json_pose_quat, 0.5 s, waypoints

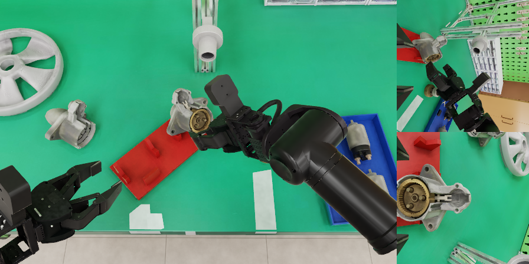R 580 10 111, 53 52 -67, 70 -71 0, 93. L 380 184 265, 69 -64 -34, -66 -75 6, 52. Camera 155 3 885, 46 3 -89, 2 -100 -2
{"right": {"position": [0.580, 0.010, 0.111], "rotation": [0.154, -0.846, -0.346, -0.374], "gripper": 0.093}, "left": {"position": [0.380, 0.184, 0.265], "rotation": [0.226, 0.771, -0.275, 0.529], "gripper": 0.052}}

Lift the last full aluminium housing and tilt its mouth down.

{"right": {"position": [0.615, 0.046, 0.070], "rotation": [0.158, -0.842, -0.349, -0.379], "gripper": 0.094}}
